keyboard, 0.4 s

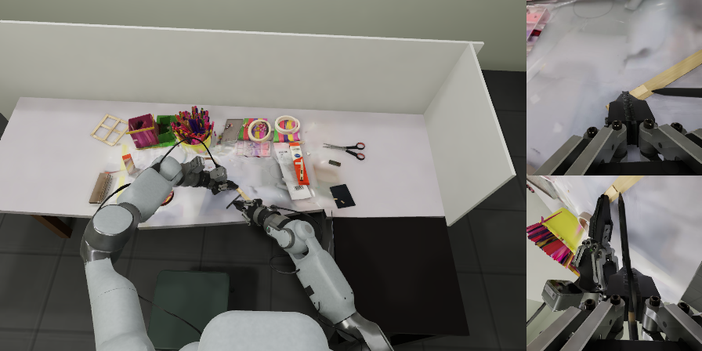R -68 1160 532, -67 48 56, -20 61 -76, 8. L -69 1221 621, 69 70 17, 23 1 -97, 0. Camera 1233, 2 88 48, 100 -2 0

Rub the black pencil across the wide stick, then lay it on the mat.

R> d5 w3 x8
